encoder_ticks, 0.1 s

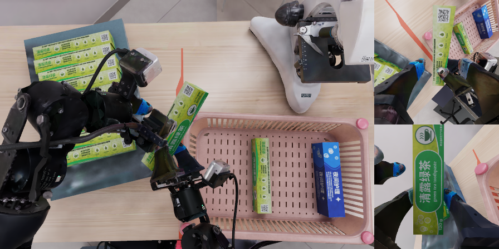R joints -5 3 -33 82 62 -2 18, 329 17 182, 94 30 -15, 3 -51 -86, 41. L joints -58 -22 43 70 -74 -4 84, 368 27 251, 7 -54 -84, -58 -71 40, 56. Camera 292 -18 714, 13 -1 -99, -3 -100 0
1989,2083,1670,2985,2751,2023,2252,41,1392,1792,2542,2841,1207,2008,3000,56

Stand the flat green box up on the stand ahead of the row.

1989,2084,1668,2985,2751,2023,2252,0,1392,1792,2542,2841,1206,2008,3000,55
